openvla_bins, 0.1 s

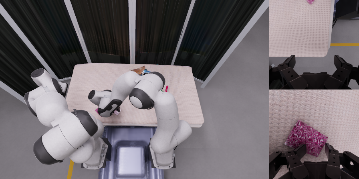R -159 182 1260, 40 45 80, 92 -22 -33, 44. L -515 77 1071, -1 51 86, 1 86 -51, 85. Camera 1204, 1 -50 -86

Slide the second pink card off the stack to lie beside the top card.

132 122 118 128 128 128 133 128 128 128 128 128 128 255
